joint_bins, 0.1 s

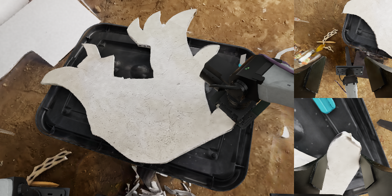R joints 44 105 77 -64 21 92, 258 -193 68, 24 -27 -93, -75 -67 0, 70. L joints 12 86 111 -87 6 10, 278 447 302, 47 -1 -88, 0 -100 1, 87. Camera -1 0 709, 44 8 -90, 3 -100 -8

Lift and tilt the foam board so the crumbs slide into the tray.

128 128 127 130 128 128 86 128 128 128 128 128 128 255
